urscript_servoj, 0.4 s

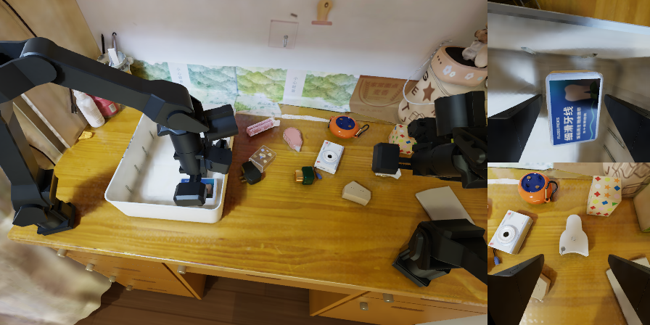R joints -41 40 27 -45 6 9, 198 -382 95, 55 -1 -84, -1 -100 0, 82. L joints 1 108 70 -50 9 17, 113 80 31, -14 -10 -99, -98 -11 15, 79. Camera -186 -62 566, 59 8 -81, 13 -99 0
servoj([-0.7213, 0.6937, 0.4761, -0.7839, 0.1056, 0.1627]) # right
rq_move(13) # right
servoj([0.0161, 1.8830, 1.2172, -0.8679, 0.1629, 0.2991]) # left
rq_move(22) # left

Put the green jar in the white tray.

servoj([0.0168, 1.8558, 1.2486, -0.9161, 0.1654, 0.2994]) # left
rq_move(26) # left
